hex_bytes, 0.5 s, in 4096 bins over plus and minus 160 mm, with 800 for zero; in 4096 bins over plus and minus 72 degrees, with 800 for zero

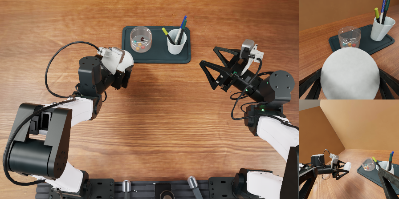R 167 624 336, -79 -5 61, 52 49 70, 93. L -100 787 402, 41 48 77, 88 1 -47, 84. Camera 881, 0 95 32, 100 0 0

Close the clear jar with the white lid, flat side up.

8008008008008008000018198149487EC7A37DA88F
